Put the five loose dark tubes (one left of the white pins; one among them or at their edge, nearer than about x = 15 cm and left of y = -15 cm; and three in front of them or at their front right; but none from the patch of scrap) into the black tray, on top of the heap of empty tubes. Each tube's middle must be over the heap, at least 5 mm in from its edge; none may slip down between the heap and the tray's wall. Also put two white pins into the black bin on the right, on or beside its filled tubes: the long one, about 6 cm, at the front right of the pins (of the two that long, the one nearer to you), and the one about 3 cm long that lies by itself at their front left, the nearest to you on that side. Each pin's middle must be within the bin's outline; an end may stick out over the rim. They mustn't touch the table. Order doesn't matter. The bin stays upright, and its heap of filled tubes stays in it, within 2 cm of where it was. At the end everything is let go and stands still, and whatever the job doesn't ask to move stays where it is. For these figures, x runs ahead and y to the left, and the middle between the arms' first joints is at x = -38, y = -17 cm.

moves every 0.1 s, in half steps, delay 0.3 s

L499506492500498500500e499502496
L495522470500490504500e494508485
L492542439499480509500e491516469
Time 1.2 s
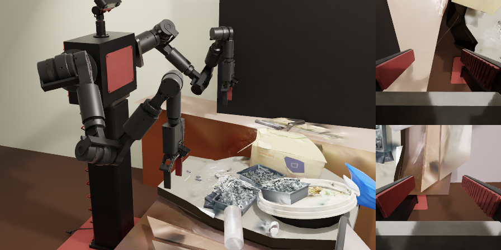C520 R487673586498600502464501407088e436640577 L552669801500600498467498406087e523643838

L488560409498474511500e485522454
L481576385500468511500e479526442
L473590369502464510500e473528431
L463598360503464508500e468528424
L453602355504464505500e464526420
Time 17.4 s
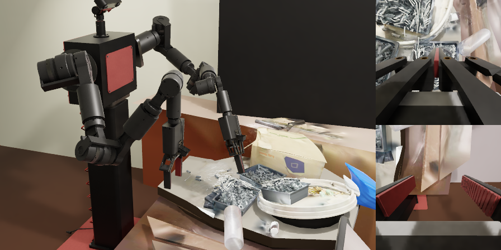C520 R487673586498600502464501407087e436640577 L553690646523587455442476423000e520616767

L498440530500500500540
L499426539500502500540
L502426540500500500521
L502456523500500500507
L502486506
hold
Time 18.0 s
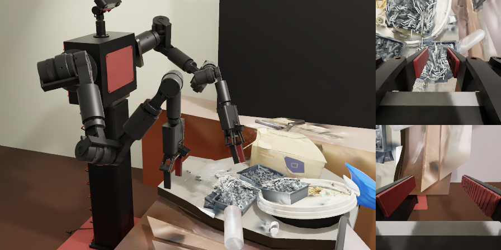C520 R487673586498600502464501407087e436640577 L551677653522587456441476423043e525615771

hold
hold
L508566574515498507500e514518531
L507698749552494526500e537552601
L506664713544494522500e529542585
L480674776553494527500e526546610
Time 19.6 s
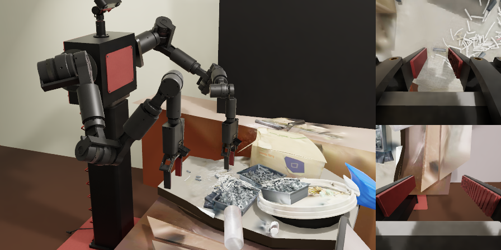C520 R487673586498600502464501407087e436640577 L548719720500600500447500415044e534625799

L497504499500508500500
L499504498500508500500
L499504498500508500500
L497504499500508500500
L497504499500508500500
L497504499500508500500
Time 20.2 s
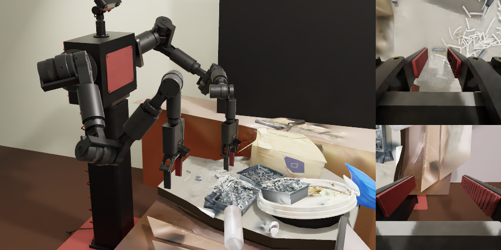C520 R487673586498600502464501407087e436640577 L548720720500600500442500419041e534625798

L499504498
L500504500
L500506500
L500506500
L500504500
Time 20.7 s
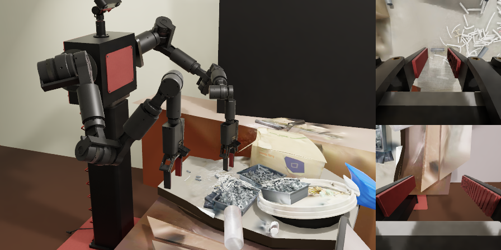C520 R487673586498600502464501407087e436640577 L548721720500600500438500421041e534626798

L500504500
L500506500
L500506500
L500506500
L500506500
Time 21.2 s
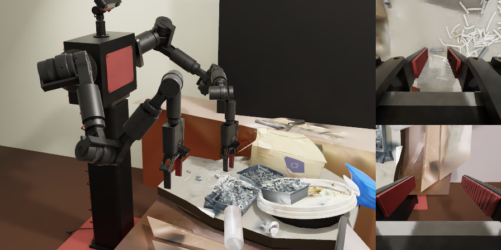C520 R487673586498600502464501407087e436640577 L547722719500600500438500421041e534626798

L500506500
L500504500
L500500500
hold
hold
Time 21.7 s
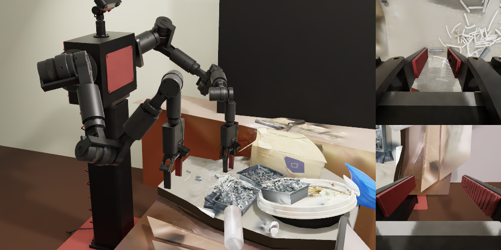C520 R487673586498600502464501407087e436640577 L547723719500600500438500421041e533626798

hold
L500500500500500500481
L500500500500500500481
L500486500500500500486
L501474502500500500494
L520442480500500500494
L541416461500500500494
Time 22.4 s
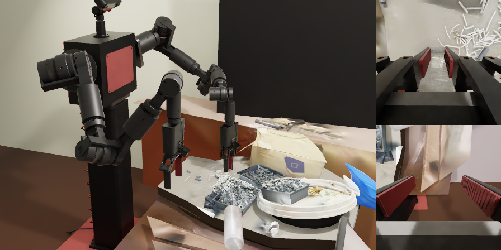C520 R487673586498600502464501407087e436640577 L547723719500600500438500422028e534624796

L550402450499500498504
L549400448
L528440466
L508478486
hold
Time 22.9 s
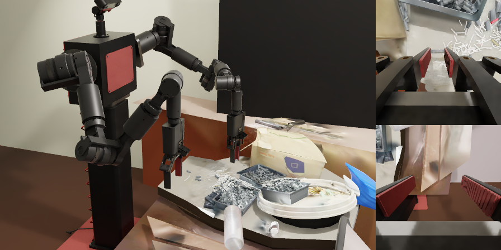C520 R487673586498600502464501407087e436640577 L556704712501600501438501422028e536617790

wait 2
L513504484495502498500e497502499
L548518446483510489500e492510495
L585528411473518480500e484520487
L602528401473524472500e479524484
L594522414477522472500e479522484
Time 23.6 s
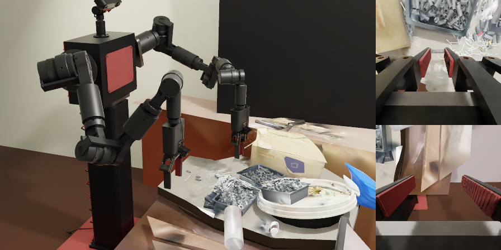C520 R487673586498600502464501407087e436640577 L562702705504600495435499424028e535614786

L563512445484514480500e486516490
L526506478495506491500e495508498
L505502496
hold
hold
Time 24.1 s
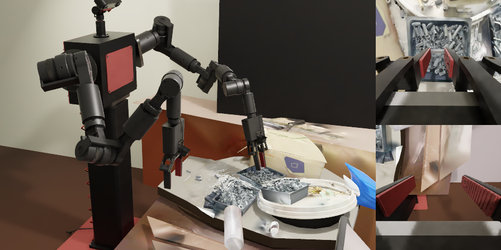C520 R487673586498600502464501407087e436640577 L581707688520595477423501436028e532618784

hold
L500512500
L499524498
L499518498
L498510501
L500508500
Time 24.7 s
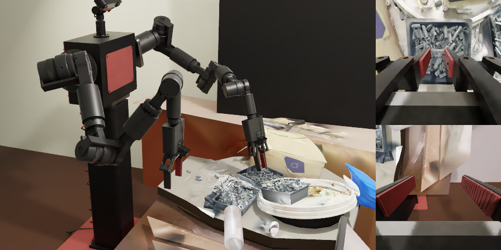C520 R487673586498600502464501407087e436640577 L581708687520595477423501436028e531619783

L500506500500500500514
L500502500500500500511
L500500500498500501509
hold
hold
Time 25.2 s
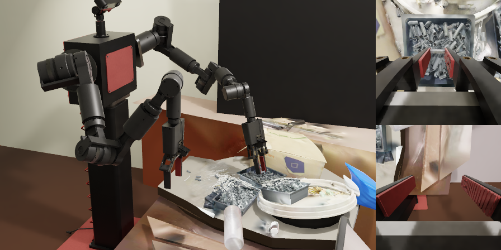C520 R487673586498600502464501407087e436640577 L580710688520595477423501436036e531620783

hold
hold
L500486500
L500472500
L477442506500500500505
L452420509500500500505
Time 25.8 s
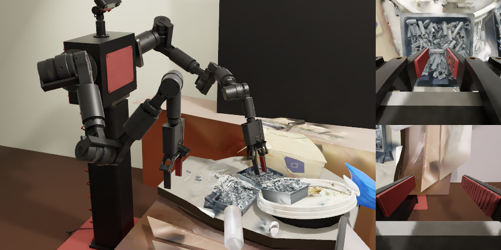C520 R487673586498600502464501407087e436640577 L579710687520595476423500436037e531619784

L468448505499502498505
L494484502
hold
hold
hold
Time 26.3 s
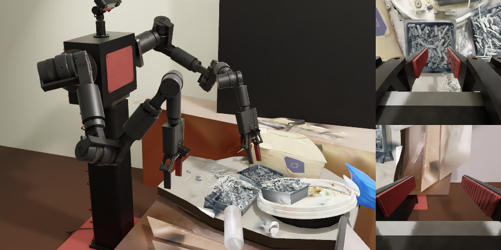C520 R487673586498600502464501407087e436640577 L573698688520595476423500437040e534618787

L482502496503508501500e498496494
L435512486508528499500e497492486
L375530480515554499500e494490479
L326546490522576501500e490486472
L302562518529586502500e488486468
L301570550532586505500e488486468
